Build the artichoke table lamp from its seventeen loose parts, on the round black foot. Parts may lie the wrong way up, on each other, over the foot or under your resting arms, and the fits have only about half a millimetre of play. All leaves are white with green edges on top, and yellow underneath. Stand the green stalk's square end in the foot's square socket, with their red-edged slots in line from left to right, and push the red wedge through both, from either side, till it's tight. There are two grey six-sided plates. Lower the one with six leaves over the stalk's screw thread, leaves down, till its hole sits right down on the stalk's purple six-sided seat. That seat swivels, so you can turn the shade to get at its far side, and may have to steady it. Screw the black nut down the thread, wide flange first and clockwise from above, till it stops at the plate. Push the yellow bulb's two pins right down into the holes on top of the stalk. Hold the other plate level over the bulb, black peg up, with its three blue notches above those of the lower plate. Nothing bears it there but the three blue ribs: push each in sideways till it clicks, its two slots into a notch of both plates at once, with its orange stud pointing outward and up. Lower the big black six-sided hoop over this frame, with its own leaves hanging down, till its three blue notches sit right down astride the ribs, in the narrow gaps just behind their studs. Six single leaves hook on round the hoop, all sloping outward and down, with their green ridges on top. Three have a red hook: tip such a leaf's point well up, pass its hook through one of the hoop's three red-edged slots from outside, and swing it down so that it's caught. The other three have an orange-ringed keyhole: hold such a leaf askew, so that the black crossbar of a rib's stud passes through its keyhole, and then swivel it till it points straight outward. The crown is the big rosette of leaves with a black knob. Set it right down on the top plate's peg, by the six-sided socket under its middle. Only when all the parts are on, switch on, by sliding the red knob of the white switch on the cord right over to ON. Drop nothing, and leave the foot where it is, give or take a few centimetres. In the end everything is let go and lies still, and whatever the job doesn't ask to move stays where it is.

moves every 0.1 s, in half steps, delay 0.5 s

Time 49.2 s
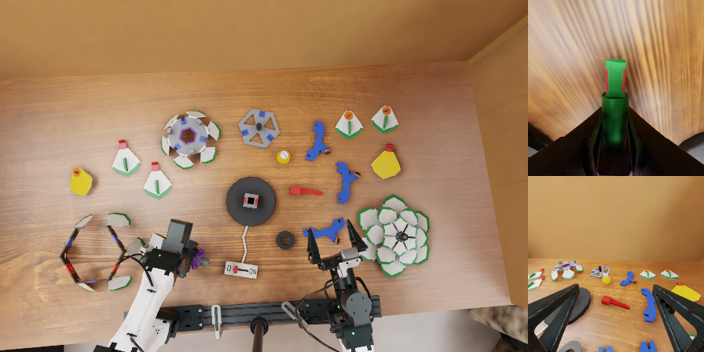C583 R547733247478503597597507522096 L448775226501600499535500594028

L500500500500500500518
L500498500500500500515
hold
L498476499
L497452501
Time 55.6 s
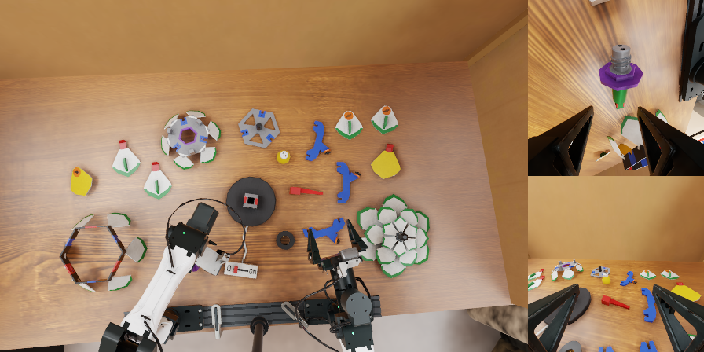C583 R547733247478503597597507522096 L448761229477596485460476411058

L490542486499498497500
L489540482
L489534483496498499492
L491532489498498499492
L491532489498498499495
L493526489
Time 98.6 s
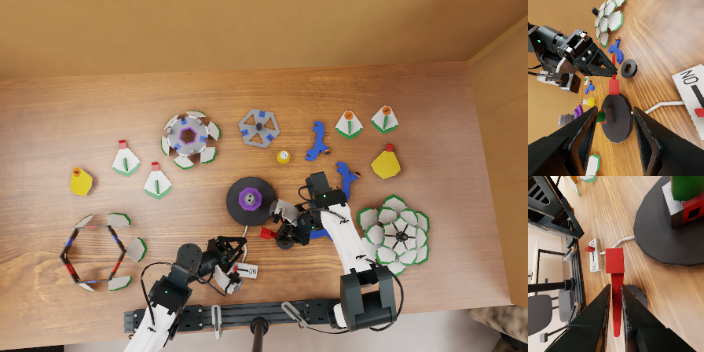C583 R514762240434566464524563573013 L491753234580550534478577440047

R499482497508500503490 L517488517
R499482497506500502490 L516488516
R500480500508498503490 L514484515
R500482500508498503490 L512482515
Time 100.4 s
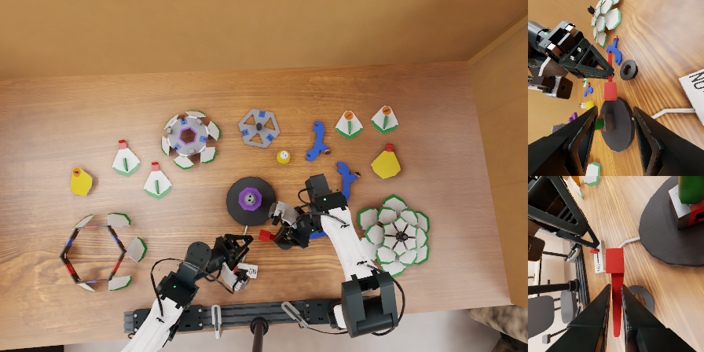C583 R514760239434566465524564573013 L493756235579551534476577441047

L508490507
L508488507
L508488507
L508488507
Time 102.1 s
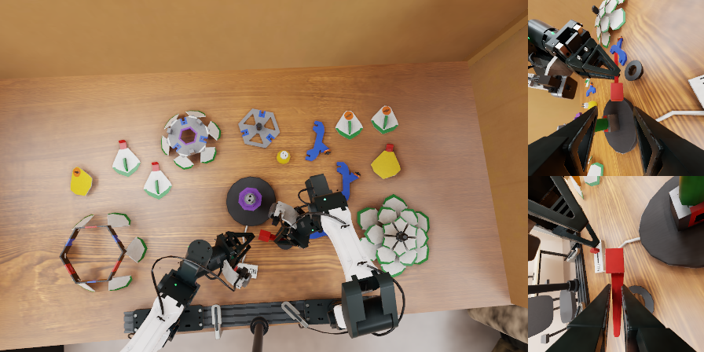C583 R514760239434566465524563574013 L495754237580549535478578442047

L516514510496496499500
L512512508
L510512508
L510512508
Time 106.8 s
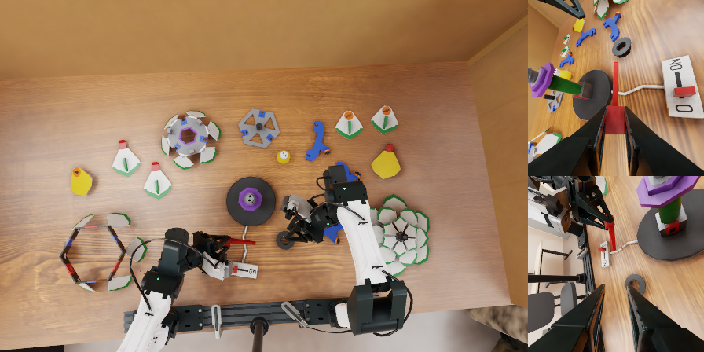C583 R521747244433565466521562576028 L473763237571565527498541409022

R513518505495502496500 L489502587480488491490
R513518505495502496500 L497512564484488492490
R511518504495500496500 L507516530486492493490
R509518503 L512516513489494494490
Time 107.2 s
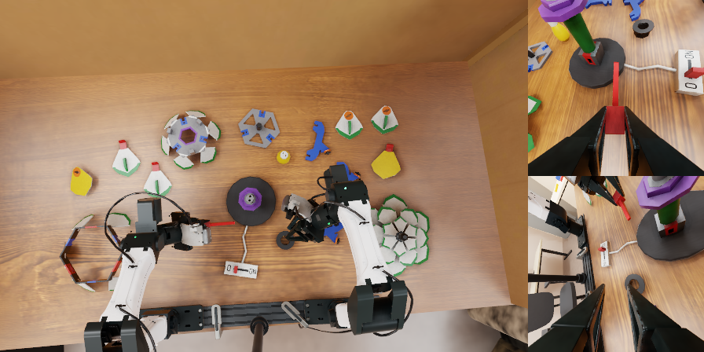C583 R521747244433565466521562576028 L461765252570570516512510401022

R509516503 L516512503494496494490
R509514503 L515510501496498494490
R509514503 L515510494494498494490
R509514503 L513512492494498494490
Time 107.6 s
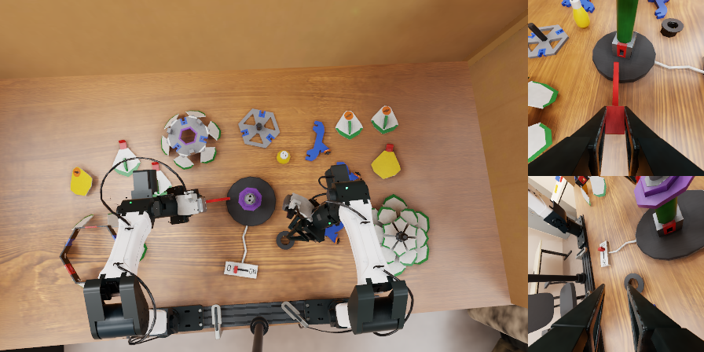C583 R522747245432565466522562576028 L459767264570570514516503401022

R509514503 L513512492494498494490
R509514503 L515514488493498495490
R509514503 L512514485491500495490
R508512503 L510512482491500495490
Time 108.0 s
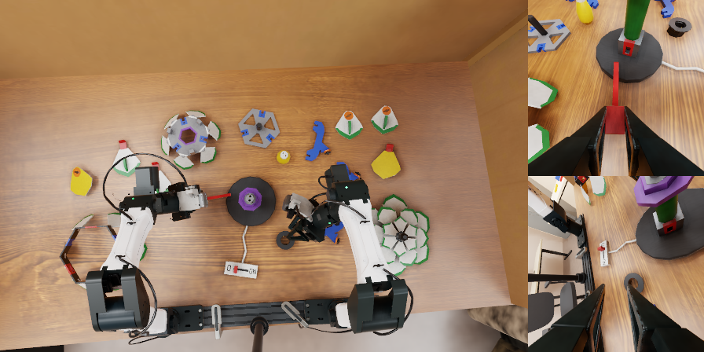C583 R522748244433565466522562575028 L460769266570570514518501402022

R504506501 L507512481491498495490
L507508481491498495490
L507508481491500495490
L507508481491500495490
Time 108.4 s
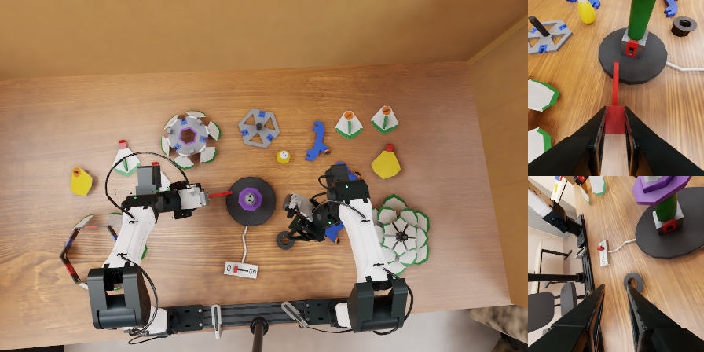C583 R523749245433565465522563575028 L461770268570570515518503402022

L507508481491500495490
L507508481491500495490
L508508482493500495490
L508508482493500495490
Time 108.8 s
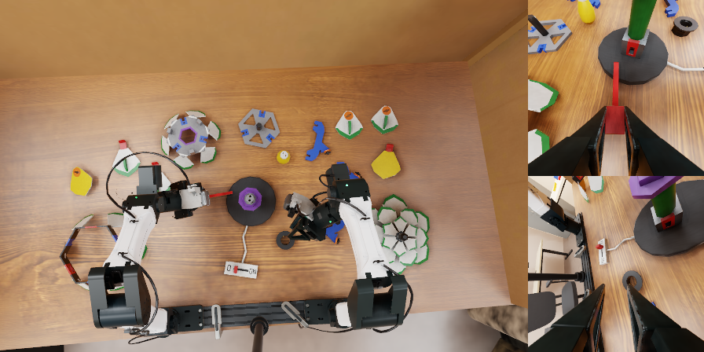C583 R523749245434566465523563574028 L461770267570570515518502402022

L507508481491500495490
L507508481491500495490
L507508481491500495490
L507508481491500495490
L507508481493500495490
L506508483493500495490
L507508481491500495490
L507508481491500495490
L507508481491500495490
L507508481493500495490
L507508481493500495490
L507508481493500495490
L507508481491500495490
L507508481491500495490
L506506483493500495490
L507506486493500495490
L508506484493500495490
L508506484493500495490
L508506484493500495490
L506506483493500495490
L506506483493500495490
L507504486495500496490
L506504487495500496490
L505504485493500495490
L505504487495500496490
L506504489495498496490
L504504489495498496490
L505504487495500496490
L505502487495500496490
L505502487495500496490
L506502489
L506502489
L506502489
L506502489
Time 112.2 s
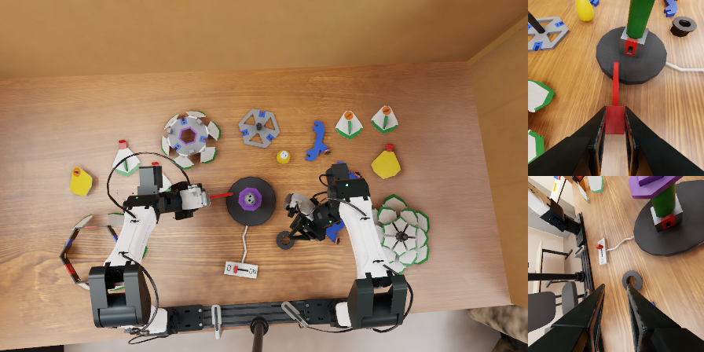C583 R523749245434566465523563574028 L461771267570570514519501402022

L506502489
L506502489
L504502489
L505500493
L503498497
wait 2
L504490501503500497490
L504480501506500496490
L515482499506500496490
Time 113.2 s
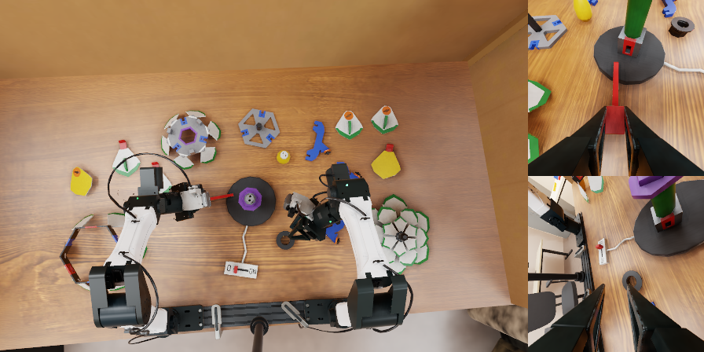C583 R523749245434566465523563574028 L462771266570570513519499402022

L525480496506502494490
L533478497506502494490
L534474499508502494490
L532474500508500494490
L528474499508500494490
L522474499506500496490
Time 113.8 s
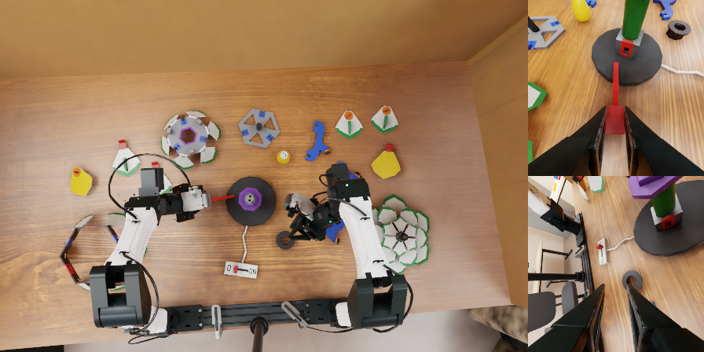C583 R523749245434566465523563574028 L463771265572569512518498402022

L518474502506500496490
L513476500510502497490
L513478494510504497490
L512478489510506497490
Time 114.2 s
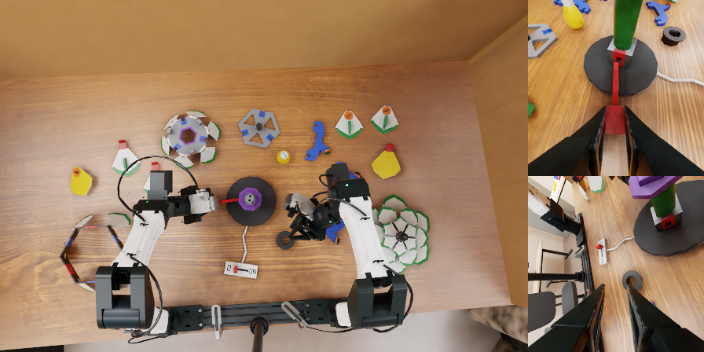C583 R523749245434566465523563574028 L469771263574567511517498401022

L513478486508506496490
L514480490506508496490
L515482494504508495490
L516482503504516495490
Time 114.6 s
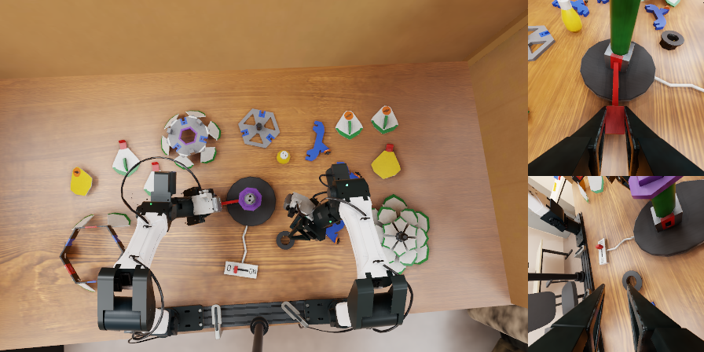C583 R523749245434566465523563574028 L471771262574566511517497402022

L518480510506524496490
L519482517508532494490
L522482522513536492490
L521484518516530491490
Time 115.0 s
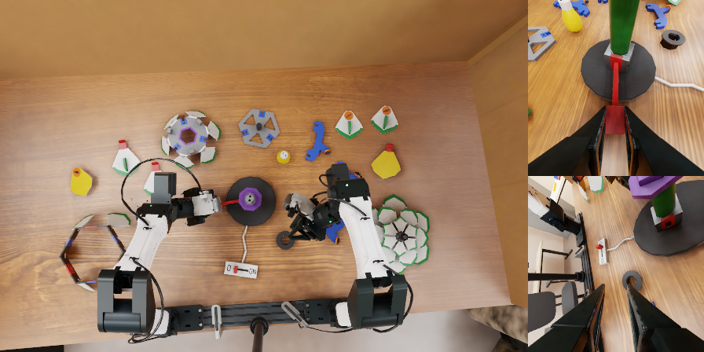C583 R523749245434566465523563574028 L471771262574567512518498402022

L524486517516528491490
L528486518513526492490
L526486516511524493490
L530486517513524492490
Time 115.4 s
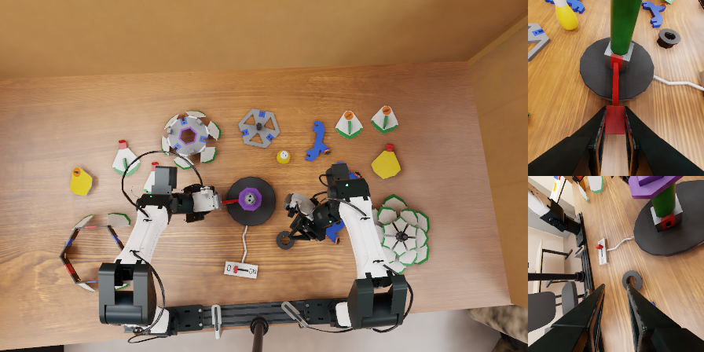C583 R523749245434566465523563574028 L470771263573569504511494401022

L534486518511526491490
L535486516511526493490
L533486514511520491490
L532484511511514491490
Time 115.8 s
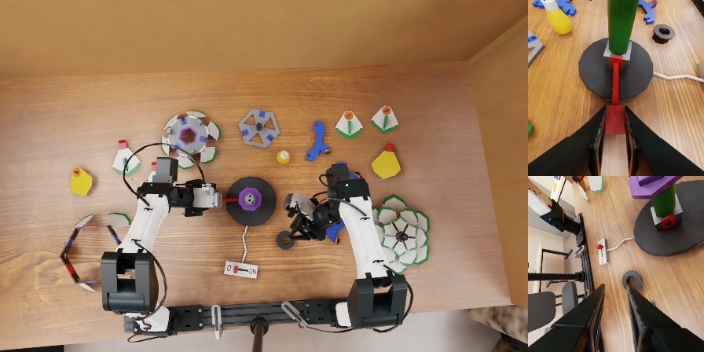C583 R523749245434566465523563574028 L470771265573568497500496400022

L526484509509510493490
L525484509507508492490
L523486508507508492490
L523486508507508492490
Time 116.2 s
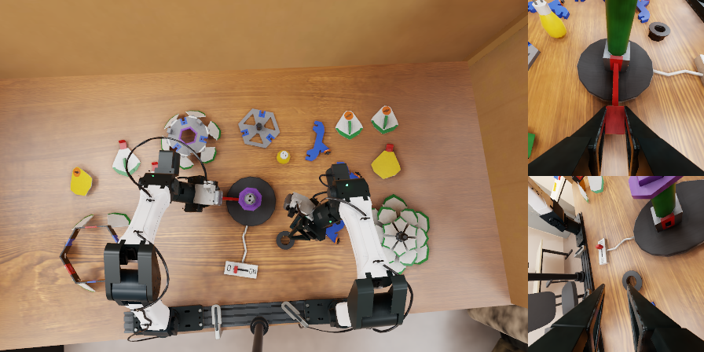C583 R523749245434566465523563574028 L472771267572568492491497400022

L521486507507508492490
L521486507507506492490
L519486507507506492490
L517486506505506493490
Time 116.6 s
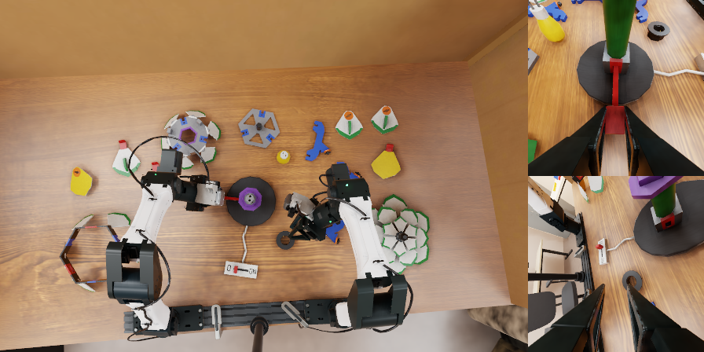C583 R523749245434566465523563574028 L472771267572568491490498401022

L514486507505506493490
L514486507505506493490
L514486507506506494490
L514486507506504494490
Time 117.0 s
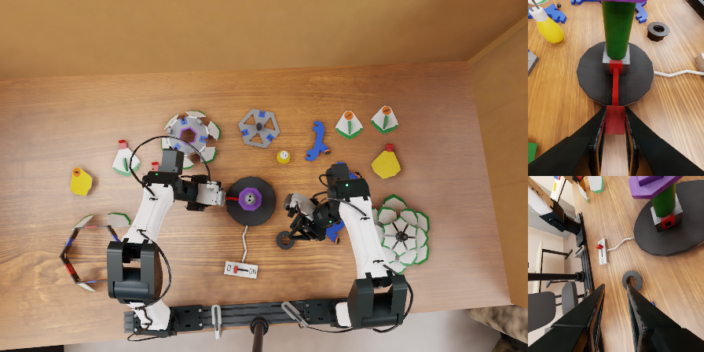C583 R523749245434566465523563574028 L473771267572568491489498401022

L514486507506504494490
L514486507506504494490
L513486506505504493490
L513486506505504493490
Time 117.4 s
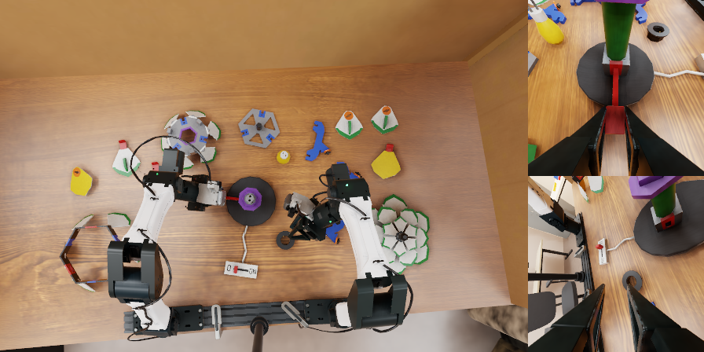C583 R523749245434566465523563574028 L473771267573568491489498401022

L513486506506504494490
L513486506506504494490
L513486506505504493490
L513486506505504493490
L513486506506504494490
L513486506506504494490
L513486506505504493490
L508478513508502494490
L502472518512500496490
L513472517511500498490
L522472516511502498490
L531470515511504498490
L531470513511504500490
L532474507509504499490
L530480500506502500490
L530478500506502500490
L528476497
L529470495504502495490
L530464493503502491490
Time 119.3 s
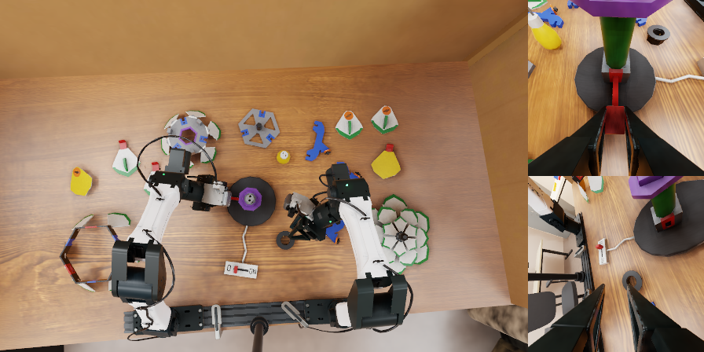C583 R523749245434566465523563574028 L477771267572568490487498401022

L529464491504504489490
L532462488505506487490
L534464487505506485490
L538464488506506483490
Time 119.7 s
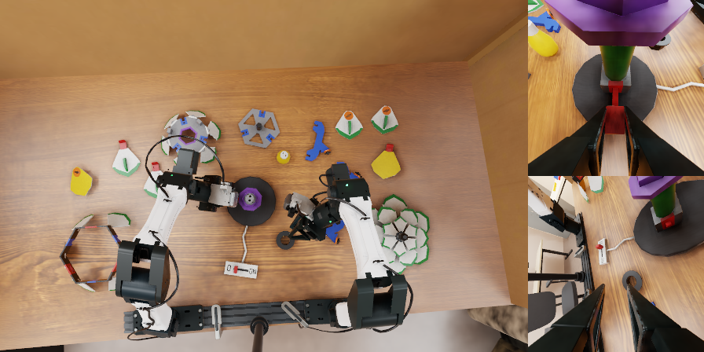C583 R523749245434566465523563574028 L482771266572568489486498401022

L540464489504508482490
L541464491502508482490
L540462489504508482490
L539458490504508482490
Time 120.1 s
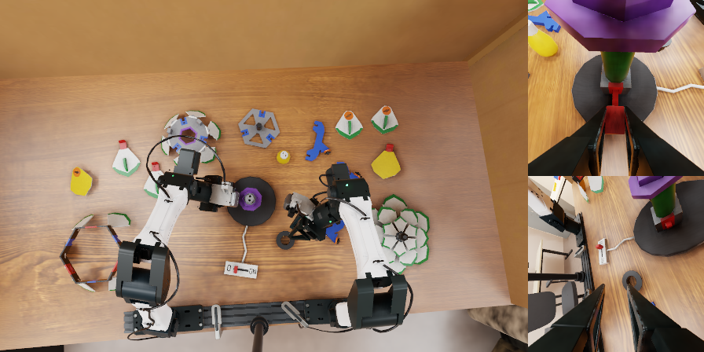C583 R523749245434566465523563574028 L482771266572568489487498401022

L540460489502508482490
L539460490504508482490
L539460490504508482490
L539460490504508482490
L539460490504508482490
L539458490504508482490
L539458490504508482490
L539460490504508482490
L539460490504508482490
L539460490504508482490
L525476494502504488490
L510492497501502496490
L505496498501502498516
L503500499500500500516
L503498499500500500514
hold
L480482504
L460464505
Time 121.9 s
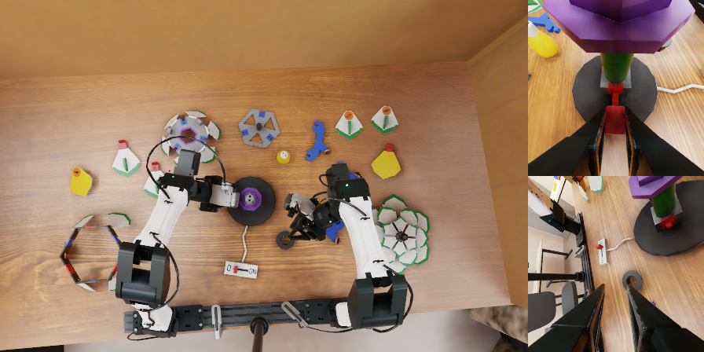C583 R523749245434566465523563574028 L482771266572568489487498401023

L445442523504486501500
L430426537506470502500
L437424548506446506500
L451428551505428510500
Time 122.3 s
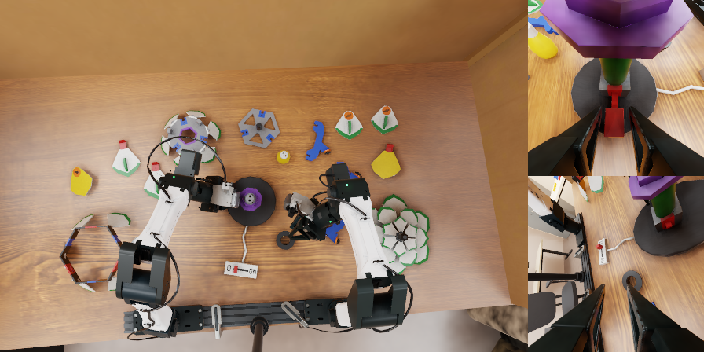C583 R523749245434566465523563574028 L483771265572568487487495401037

L461440539492414512506
L459454532479406512506
L457462534475406510511
L457466534478410509508
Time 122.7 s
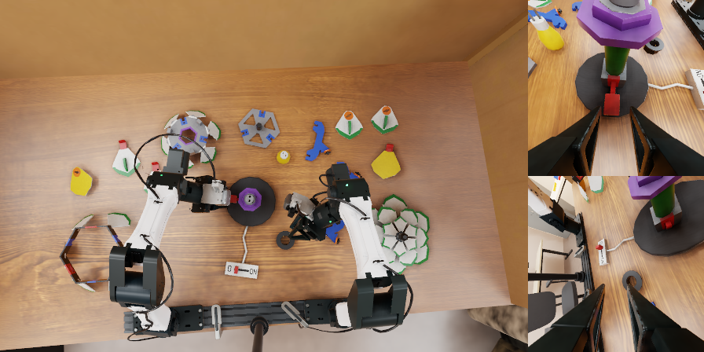C583 R523749245434566465523563574028 L474764268574568496499495400038

L456466535482406511500
L453462539483402511500
L453460539487404512508
L450460540491406514508
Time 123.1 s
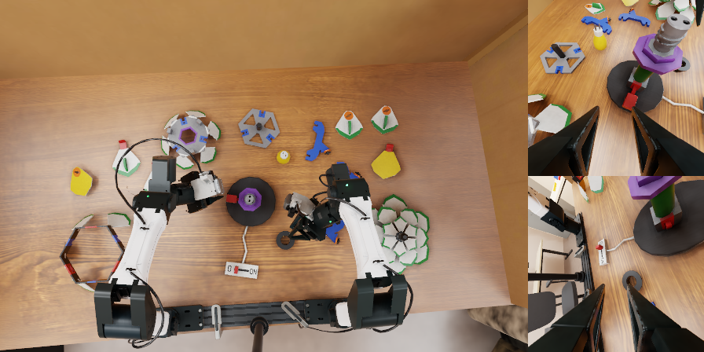C583 R523749245434566465523563574028 L471756274567571523538494408047

L446456545493402514500
L442446550495398515500
L439430559501392515500
L438420568507390517500
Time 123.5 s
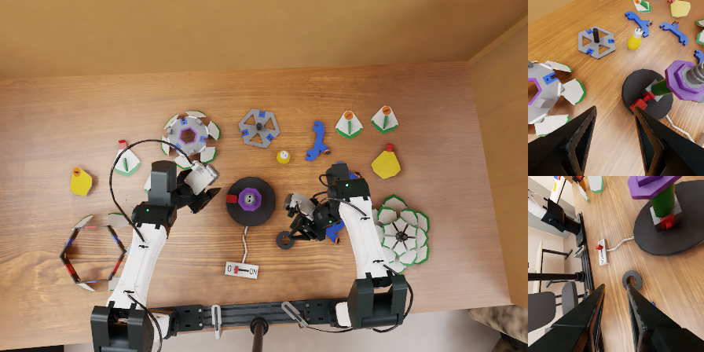C583 R523749245434566465523563574028 L467751278550577540573488433054

L437434565505392517500
L433450564502392518500
L438480561505418517500
L447500560510442514500
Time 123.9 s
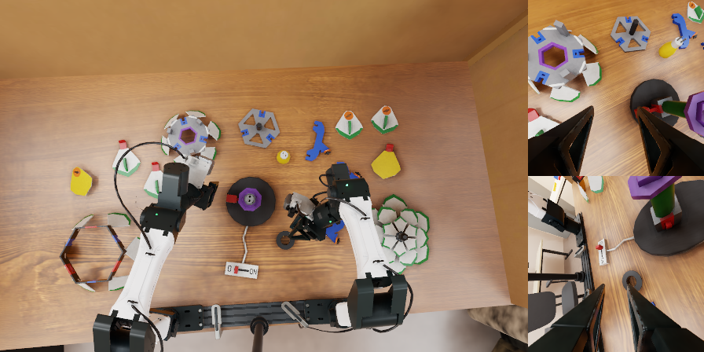C583 R523749245434566465523563574028 L464750279528584546593488466057

L458508547511466512500
L467504539511478510500
L474494538514486509500
L476490534512490508500
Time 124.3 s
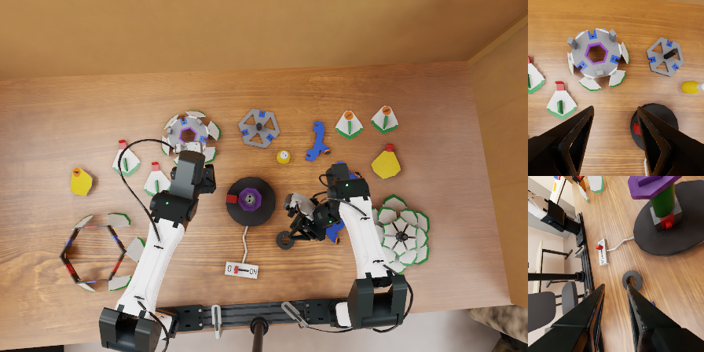C583 R523749245434566465523563574028 L459745287496589546598496517057

L474492527509492510500
L474494527509492510500
L472492526509492510500
L471494524507492511500
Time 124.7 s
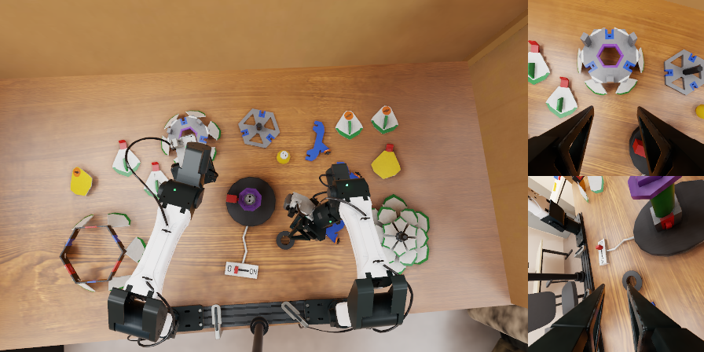C583 R523749245434566465523563574028 L457750290490589544596497527057

L469494521507492511500
L471488522507492511500
L472484520509492510500
L472482520509492510500
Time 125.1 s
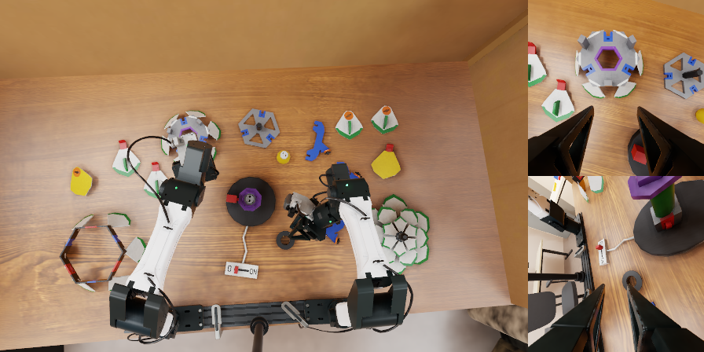C583 R523749245434566465523563574028 L457752292490589545596497527058

L472482520509492510500
L472482520509492510500
L472482520509492510500
L472482520509492510500
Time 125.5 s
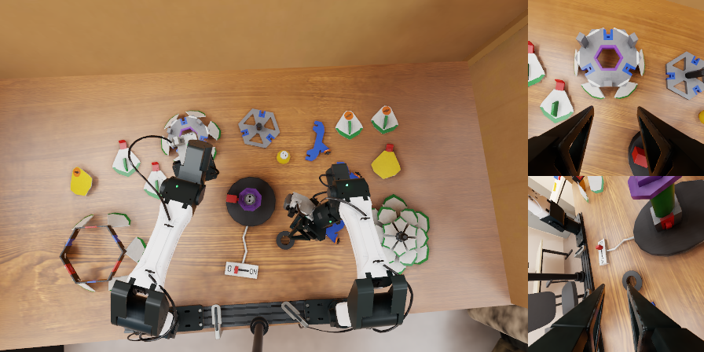C583 R523749245434566465523563574028 L457753292490589545596497528058

L472482520509492510500
L475484517507494509500
L485486514506496506500
L494488511
L499488510
L499488508
L501488509
L501488509
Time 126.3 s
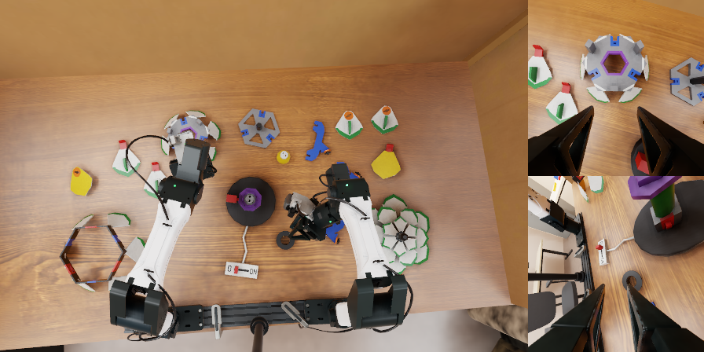C583 R523749245434566465523563574028 L454752293486588546595500530057

L501488509
L501490509
L501488509
L502490507
L502492507
L500492506
L500492506
L500492506
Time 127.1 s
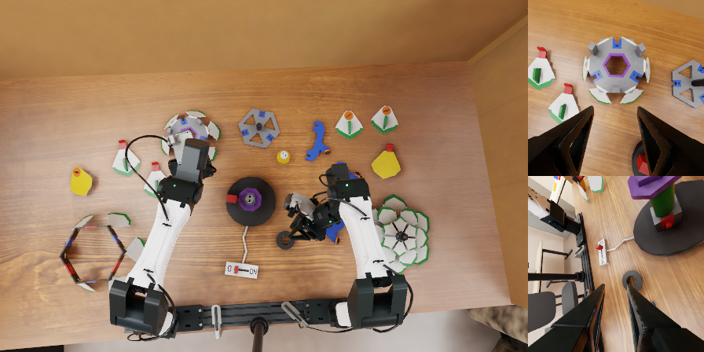C583 R523749245434566465523563574028 L453752294484587547595500531058

L500492506
L500492506
L501496504
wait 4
L501504498497502501500
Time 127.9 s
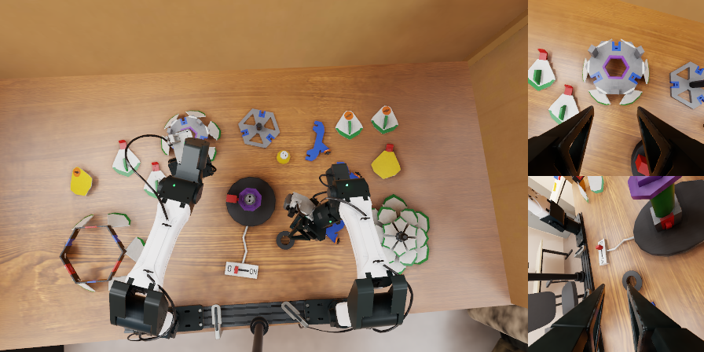C583 R523749245434566465523563574028 L454751294485587547595500531058

L500510494
L494530506497502501488
L490546516497502501488
L487550508493502502494
L489552502490502503490
L492544504493502502490
L494542504494502500495
L494536500
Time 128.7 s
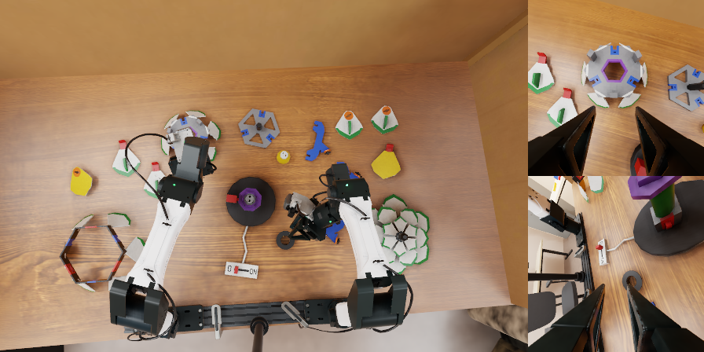C583 R523749245434566465523563574028 L453752297485585550595499531047

L496530501
L498526499
L501528498
L501526498
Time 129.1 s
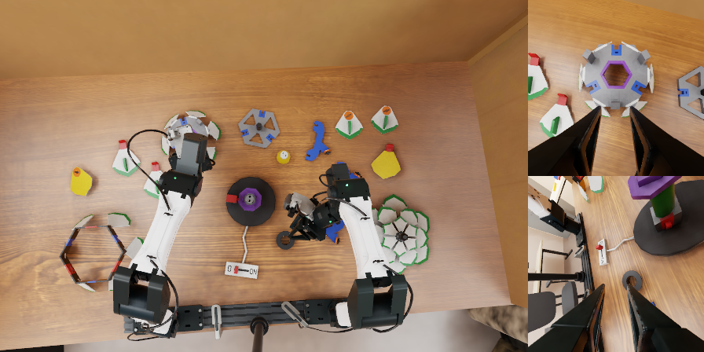C583 R523749245434566465523563574028 L451759300483586548595501531037

L501520496
L502514494
L505506498499500497500
L506500500501500496500
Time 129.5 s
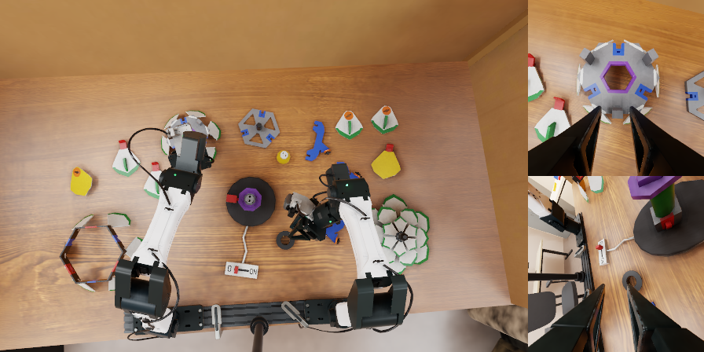C583 R523749245434566465523563574028 L450761301483586548595502531037

L506500500
L505502498
L506502496
L506502496
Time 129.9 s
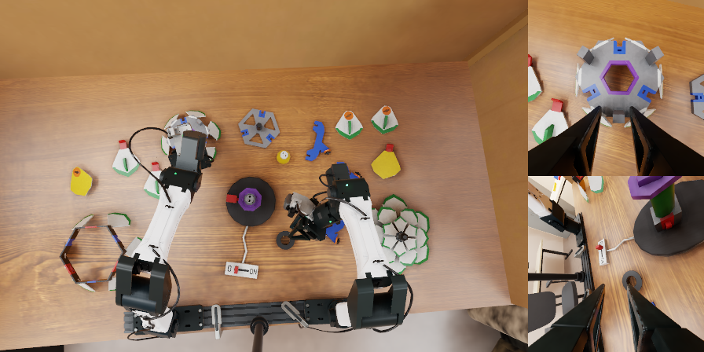C583 R523749245434566465523563574028 L450763301483586547595502531037

L506502496
L506502496
L506502496
L506502496
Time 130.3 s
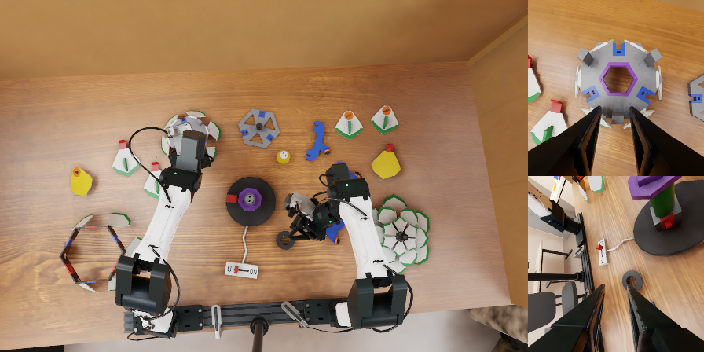C583 R523749245434566465523563574028 L450763302483586548595502531037

L506502496
L506502496
L504502495
L503502497
L501502496
L501502496
L501502496
L501502496
L501502496
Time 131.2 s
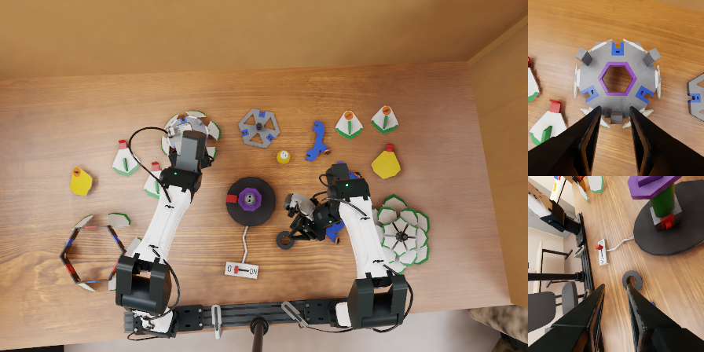C583 R523749245434566465523563574028 L451763302484586548595501531037

L501502496
L501502496
L501502496
L501502496
L501502496
L501502496
L501502496
hold
L501500498500500500464
L500498500500500500464
L498498499500500500487
L498498499502500501488
L500498500502500501488
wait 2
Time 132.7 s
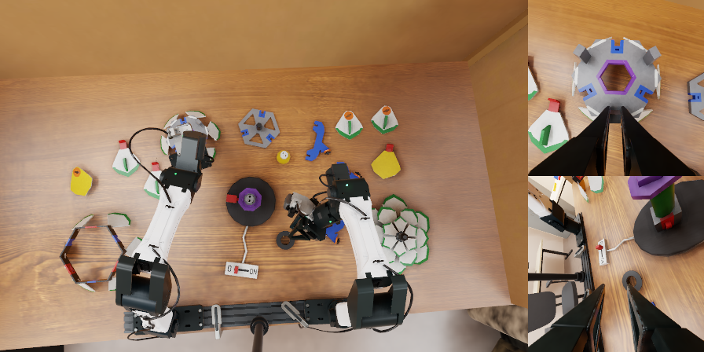C583 R523749245434566465523563574028 L451763302484586548595500531014

R518486510510510495500 L501484498
R533472522518520491500 L503472499
R560448536533536484500 L504434495500504500490
R577430541542546477500 L507394492502510501490
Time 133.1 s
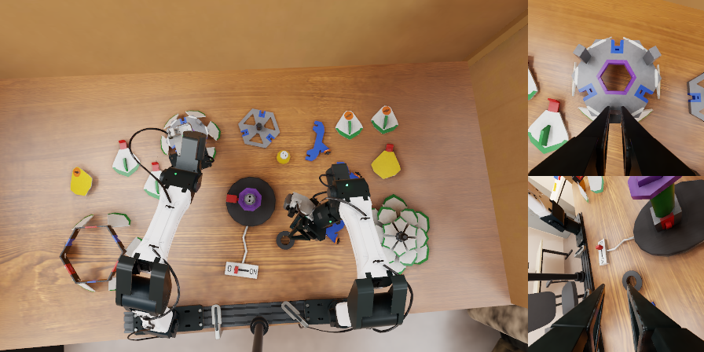C583 R523749245434566465523563574028 L451763302484586548595500531014

R589422544545554473500 L518356489507522498490
R593426543541558472500 L531328496516534497490
R590434540537558473500 L544310490520548496490
R585440536532554475500 L553310480520558496490
R571452527524546479500 L563326465518572496490
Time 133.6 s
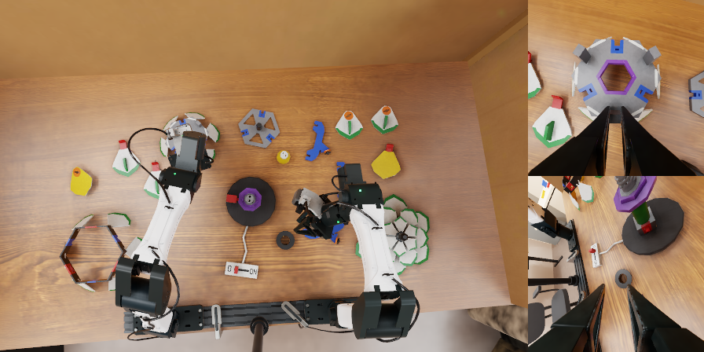C583 R529744250432571481534553578028 L450762299483588544595502531014

R560460523521540482500 L569342454516580497490
R547468518518532485500 L577358442514592496490
R540472512515528488500 L584368434517598495490
R533480507510522491500 L588388429517604493490
